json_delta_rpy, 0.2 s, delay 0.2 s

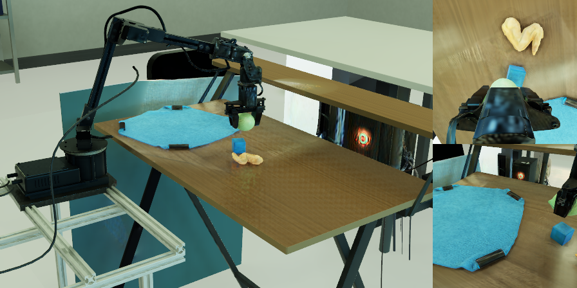R 353 -120 69, 1 0 -100, -98 19 -1, 43. Camera -406 -1246 528, 48 80 -35, 86 -52 0

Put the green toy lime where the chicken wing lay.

{"arm": {"position": {"x": 14.3, "y": 3.0, "z": -8.2}, "rotation": {"roll": 0.4, "pitch": -0.2, "yaw": 2.1}, "grip": 0.61}}
